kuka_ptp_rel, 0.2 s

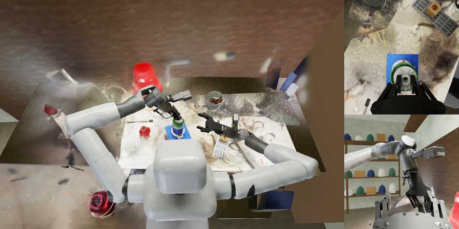R joints 84 77 -118 -111 99 -48 57, 329 -121 318, 17 89 42, 98 -18 0, 68. L joints -121 32 110 -102 -103 52 -15, 405 -22 245, 14 -47 -87, -95 -31 1, 18. Camera -124 25 1135, 52 -1 -86, -3 -100 -1

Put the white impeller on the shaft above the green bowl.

R: GRIP(68.1)
L: PTP_REL {A1 -0.85, A2 -0.36, A3 2.03, A4 -0.28, A5 -0.29, A6 -1.68, A7 -0.07}
L: GRIP(0.0)
